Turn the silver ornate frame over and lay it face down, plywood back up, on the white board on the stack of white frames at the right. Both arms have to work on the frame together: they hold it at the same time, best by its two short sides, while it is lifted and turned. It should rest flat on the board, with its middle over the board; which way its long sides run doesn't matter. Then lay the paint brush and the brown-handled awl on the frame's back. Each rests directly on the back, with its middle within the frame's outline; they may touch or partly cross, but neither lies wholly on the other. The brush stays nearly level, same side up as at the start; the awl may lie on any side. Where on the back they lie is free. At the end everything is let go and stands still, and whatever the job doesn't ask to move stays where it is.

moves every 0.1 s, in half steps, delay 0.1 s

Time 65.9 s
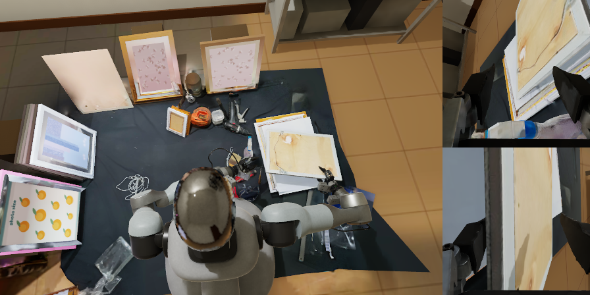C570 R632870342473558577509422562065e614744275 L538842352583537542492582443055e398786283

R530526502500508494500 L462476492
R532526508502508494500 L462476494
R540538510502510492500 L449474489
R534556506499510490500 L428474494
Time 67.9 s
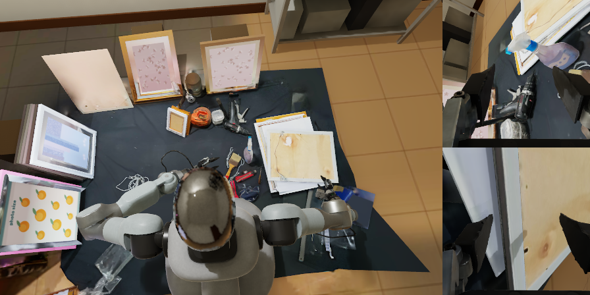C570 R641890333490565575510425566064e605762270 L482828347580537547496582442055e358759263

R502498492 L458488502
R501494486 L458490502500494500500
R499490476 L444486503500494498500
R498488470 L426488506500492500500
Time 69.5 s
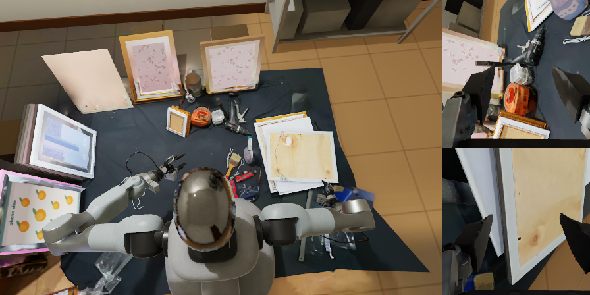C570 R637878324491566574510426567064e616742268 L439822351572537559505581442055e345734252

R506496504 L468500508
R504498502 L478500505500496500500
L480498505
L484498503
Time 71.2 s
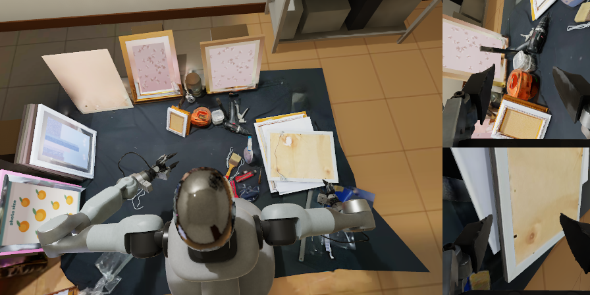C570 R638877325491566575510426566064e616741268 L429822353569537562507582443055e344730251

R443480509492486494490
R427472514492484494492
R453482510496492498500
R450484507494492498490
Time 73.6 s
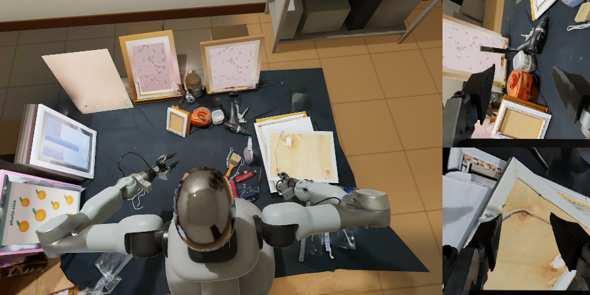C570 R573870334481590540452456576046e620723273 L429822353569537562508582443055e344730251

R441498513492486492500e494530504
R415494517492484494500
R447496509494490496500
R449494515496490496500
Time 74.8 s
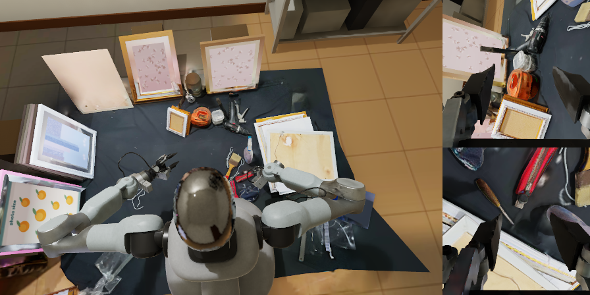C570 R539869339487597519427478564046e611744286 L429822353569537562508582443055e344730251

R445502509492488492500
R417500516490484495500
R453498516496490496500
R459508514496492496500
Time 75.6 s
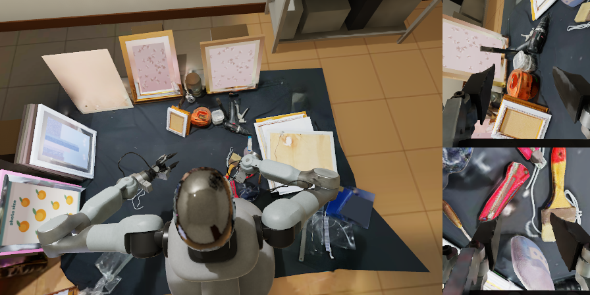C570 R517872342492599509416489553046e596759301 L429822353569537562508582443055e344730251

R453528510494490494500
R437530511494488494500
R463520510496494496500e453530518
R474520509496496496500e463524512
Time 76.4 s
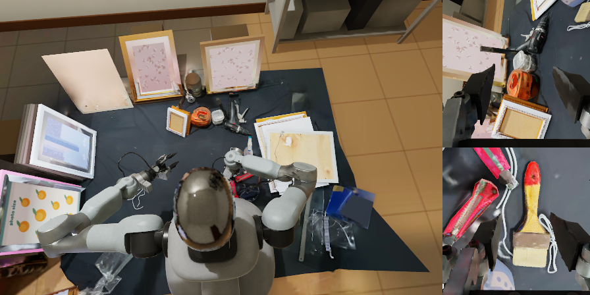C570 R501880345498600502411497545046e579768309 L429822353569537562508582443055e344730251

R488510503
R490508503498498498500
R490508503
R488508501498498498500
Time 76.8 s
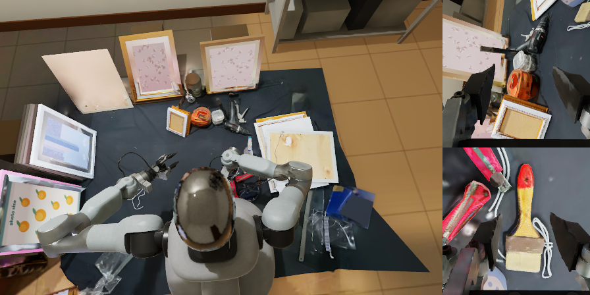C570 R498882346499600501410498544046e575770311 L429822353569537562508582443055e344730251

R488506501
R494504502
hold
hold
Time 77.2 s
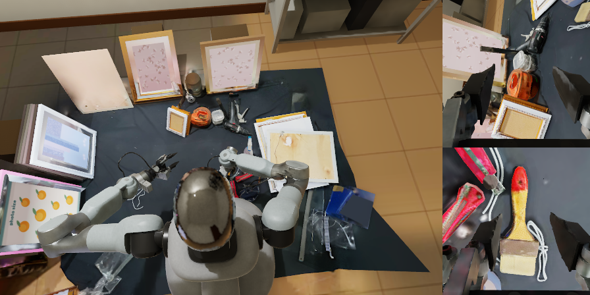C570 R496883346499600500410499543046e572771312 L429822353569537562508582443055e344730251

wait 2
R507524510
R515550523
R523564527
R527566527
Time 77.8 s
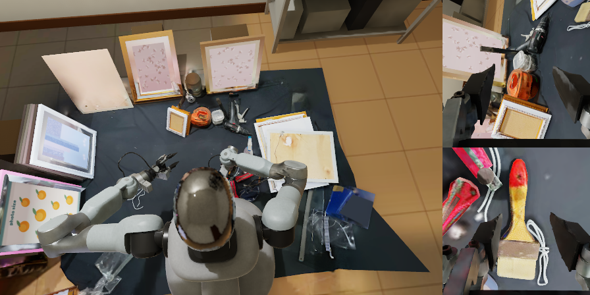C570 R497889349498600500410498543046e570772312 L429822353569537562508582443055e344730251

R517556517
R512546505
R502534496
R502528496
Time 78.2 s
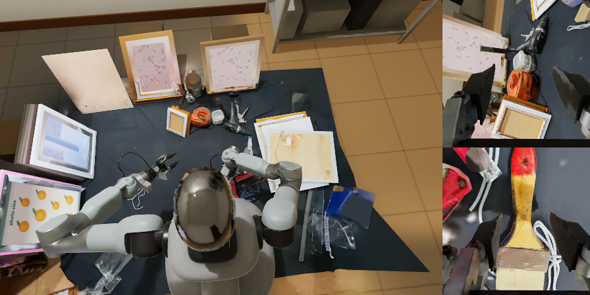C570 R500899352499600500410499543046e565774312 L429822353569537562508582443055e344730251

R502520500
R502516498
R502510498
R500508498
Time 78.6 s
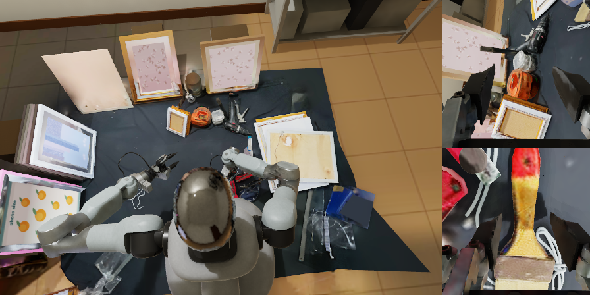C570 R500903352499600500410499543046e563775312 L429822353569537562508582443055e344730251

R500504498500498500460
R500502498500498500460
R500502498500500500463
R500502500500500500479
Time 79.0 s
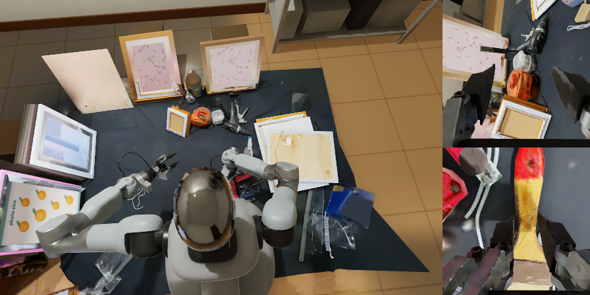C570 R500903352499600500410499543022e563776312 L429822353569537562508582443055e344730251

R500502500500500500479
R500500500500500500479
R498488498
R494476494
R488456491
R484442491
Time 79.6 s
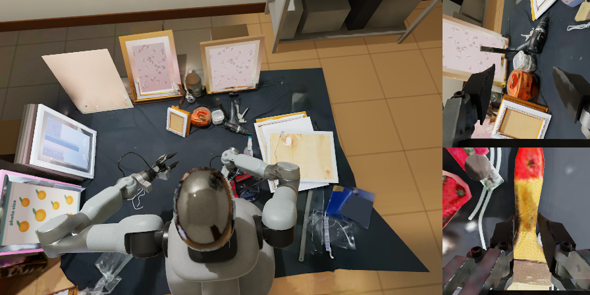C570 R499901350500600500409500543022e564775312 L429822353569537562508582443055e344730251

R476426491
R473416487
R480444493
R490476499
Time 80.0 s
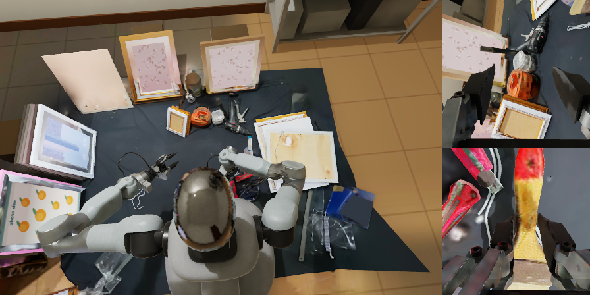C570 R496888348500600500410500543022e569772312 L429822353569537562508582443055e344730251

R502496502
R504498502
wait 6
R513490477
R529480451
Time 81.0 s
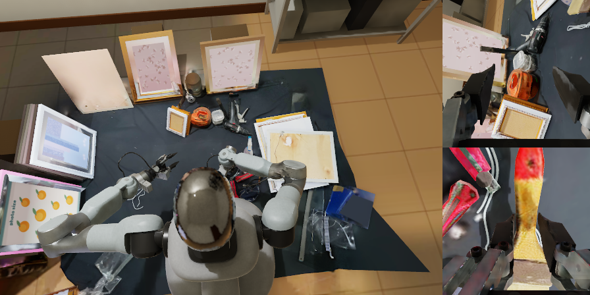C570 R496885347499600500410499543022e571771312 L429822353569537562508582443055e344730251

R538476434
R519484453
R522484459
R535480454
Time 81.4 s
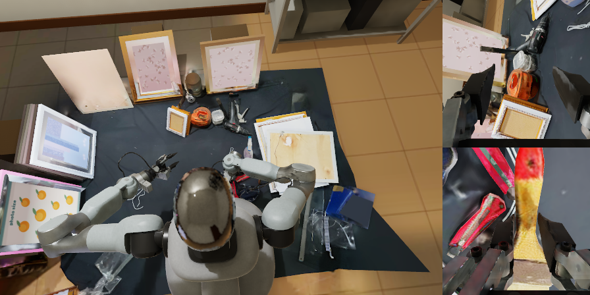C570 R501881338499600500410499543022e579769308 L429822353569537562508582443055e344730251

R551480443
R526488459
R535494484
R556498497
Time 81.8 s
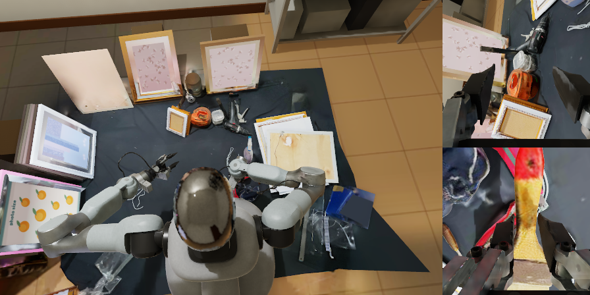C570 R509878331499600500410499543022e588765304 L429822353569537562508582443055e344730251

R580500498
R546500496
R542500502
R552500507
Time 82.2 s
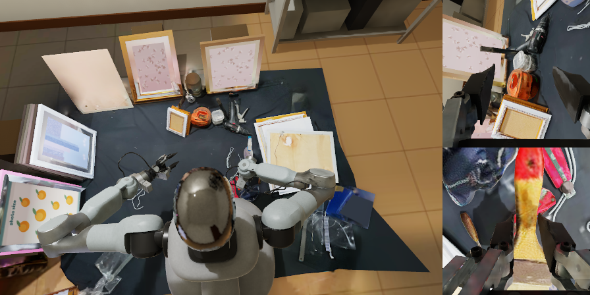C570 R520878331499600500410499543022e595760300 L429822353569537562508582443055e344730251

R577502512
R550502509
R547502513
R555502515
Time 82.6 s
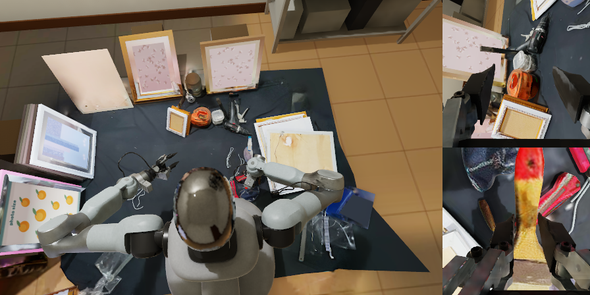C570 R531878333499600500410499543022e600755297 L429822353569537562508582443055e344730251

R581502520
R551502511
R549500513
R555500515
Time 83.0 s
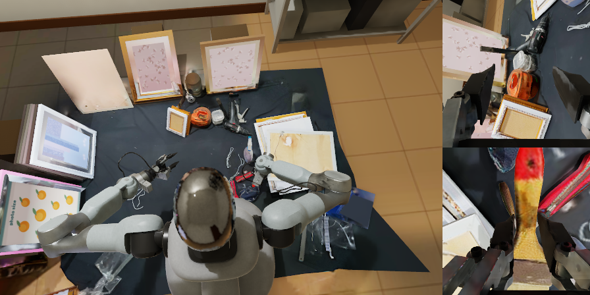C570 R542878336499600500410499543022e605750294 L429822353569537562508582443055e344730251

R581502522e521480477
R551502515e511492483
R549504513
R557504515
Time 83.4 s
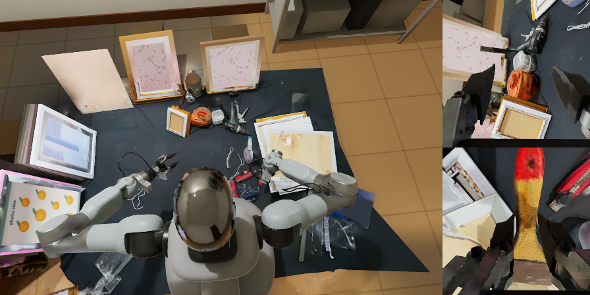C570 R553878339499600500410499543022e608747291 L429822353569537562508582443055e344730251

R583502520
R553500517
R551500517
R557502519
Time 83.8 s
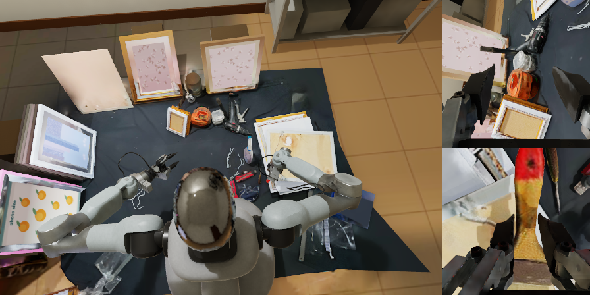C570 R564878342499600500410499543022e610744290 L429822353569537562508582443055e344730251

R581502524
R553502517
R551500517
R557500521
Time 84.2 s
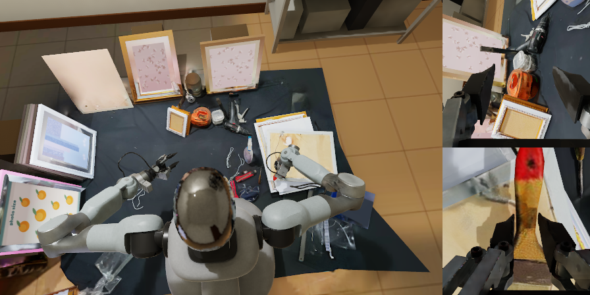C570 R575878346499600500410499543022e611741289 L429822353569537562508582443055e344730251

R581500526
R555502517
R551504517
R557506523
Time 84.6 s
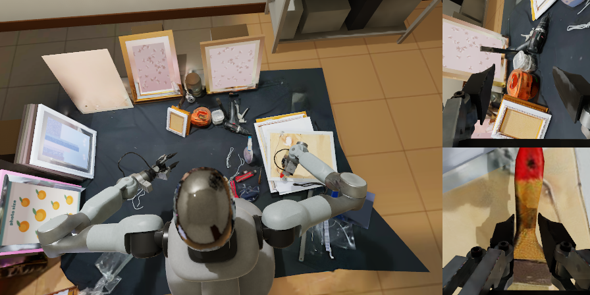C570 R586878350499600500410499543022e612740289 L429822353569537562508582443055e344730251

R575506530
R547506521
R545510522
R549514529
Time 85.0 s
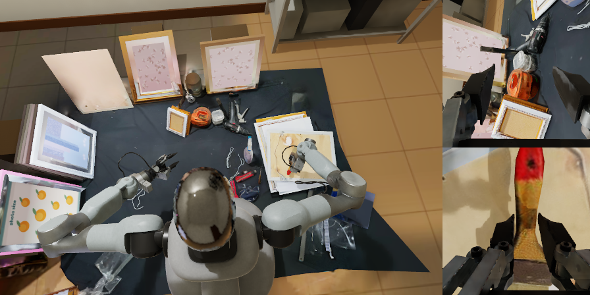C570 R597879354499600500410499543022e611740290 L429822353569537562508582443055e344730251

R568514536
R549510521
R545514520
R545516524
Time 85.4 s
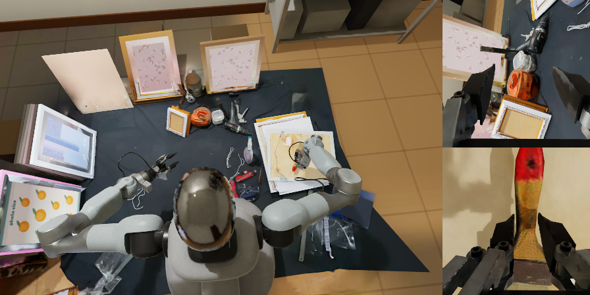C570 R607881360499600501410499543022e609743294 L429822353569537562508582443055e344730251

R553514529e476508541
R547512523e478504541
R531508512
R514516501
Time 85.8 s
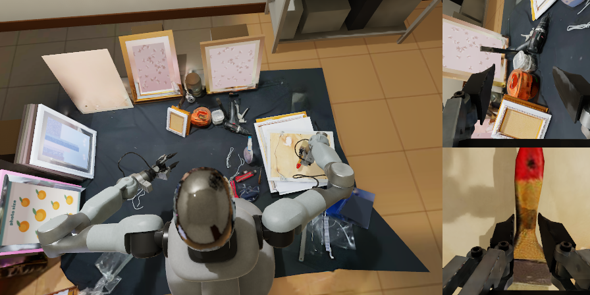C570 R615883365499600501410499543022e605745300 L429822353569537562508582443055e344730251

R502524496
R498528494
R500524494e485506519
R502518496e487500519
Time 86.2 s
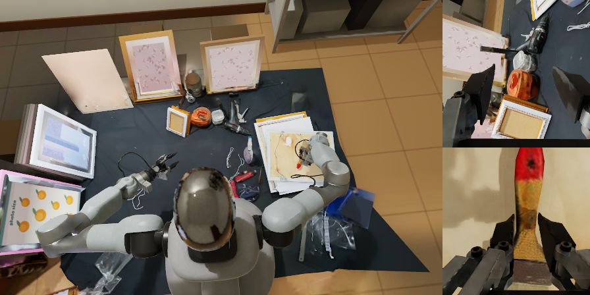C570 R615887366499600501410499543022e602747303 L429822353569537562508582443055e344730251

R504516498
R502516500
R500518498
R500514496
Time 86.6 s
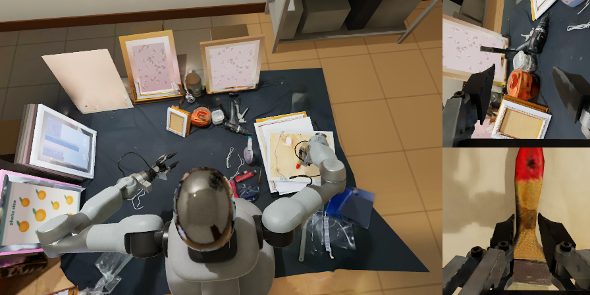C570 R615890366499600501410499543022e600748305 L429822353569537562508582443055e344730251

R502508494
R502504496e497496510
R500504496e498494508
hold
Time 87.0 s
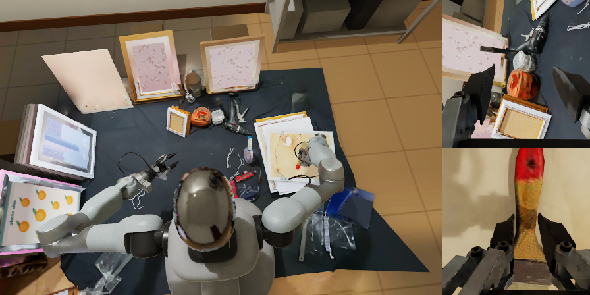C570 R616891365499600500410499543022e599749306 L429822353569537562508582443055e344730251

hold
R500502496
R500502496
hold
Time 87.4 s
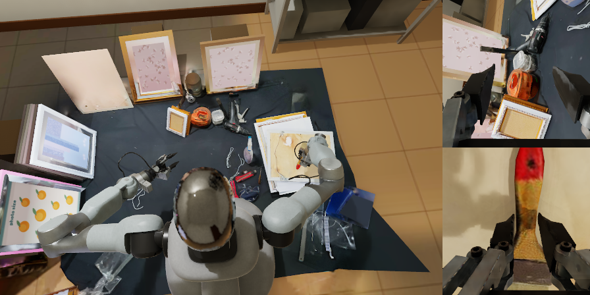C570 R616891365499600500410499543022e599748307 L429822353569537562508582443055e344730251

hold
hold
hold
R500500502500500500518
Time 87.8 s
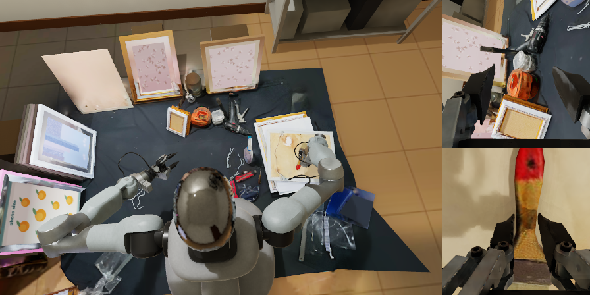C570 R616891365499600500410499543022e599748307 L429822353569537562508582443055e344730251

R500500502500500500518
R500500500500500500516
R500500498500500500507
hold
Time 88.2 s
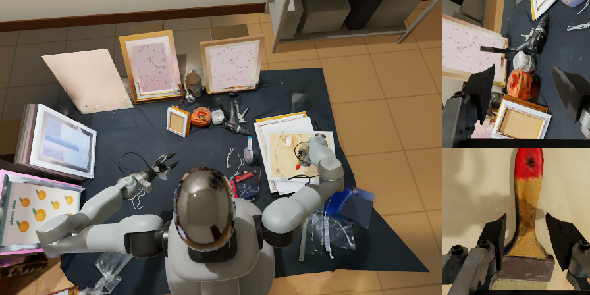C570 R615891365499600500410499543038e599748307 L429822353569537562508582443055e344730251

hold
hold
hold
R502470500
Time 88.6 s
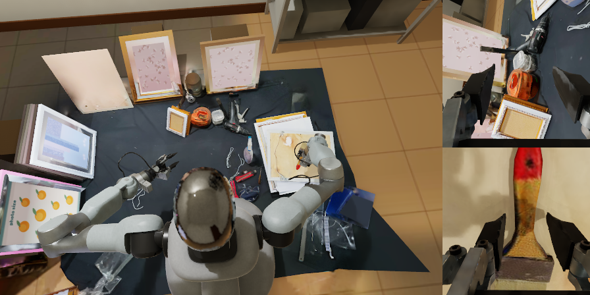C570 R615891365499600500410499543039e599747306 L429822353569537562508582443055e344730251

R500440500
R470448494502496500495
R433476482502492502495
R413494473500490504495
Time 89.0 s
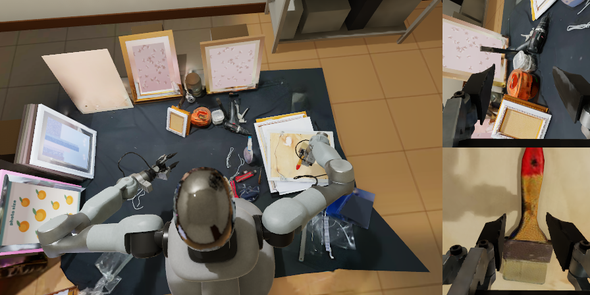C570 R615883364501600500409501542037e605741303 L429822353569537562508582443055e344730251

R421494474500492504500e512478495
R425494472500492502500e510480497
R429496472498490502500
R425498472500490502500
